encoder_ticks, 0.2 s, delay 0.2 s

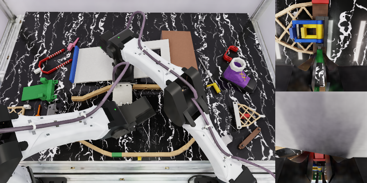R joints 41 152 141 -78 -1 40, 345 33 16, 0 2 -100, 1 -100 -2, 20. L joints -61 103 62 -35 -26 -59, 212 32 29, 50 2 -86, 3 -100 -1, 10. Camera -10 -11 724, 45 -1 -89, 0 -100 1
2514,3773,3649,1159,2034,2507,20,1353,3215,2750,1650,1749,1377,10

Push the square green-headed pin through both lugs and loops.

2517,3778,3657,1141,2036,2509,16,1354,3212,2745,1667,1748,1385,7
